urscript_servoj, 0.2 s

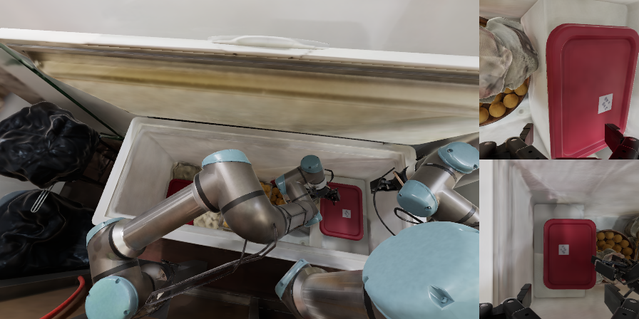R joints 50 -78 124 -134 -91 -38, 427 -486 660, -4 1 -100, 2 100 1, 88. L joints 32 -19 75 -159 -117 -234, 423 -347 397, -28 -41 -87, -4 -90 44, 88. Camera 182 -47 1456, 36 12 -92, 15 -99 -7
servoj([0.8754, -1.3635, 2.1665, -2.3383, -1.5932, -0.6714]) # right
rq_move(0) # right
servoj([0.5653, -0.3263, 1.3100, -2.7730, -2.0442, -4.0890]) # left
rq_move(0) # left

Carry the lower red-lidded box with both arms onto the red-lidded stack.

servoj([0.5445, -0.4023, 1.3568, -2.6923, -1.9622, -4.1143]) # left
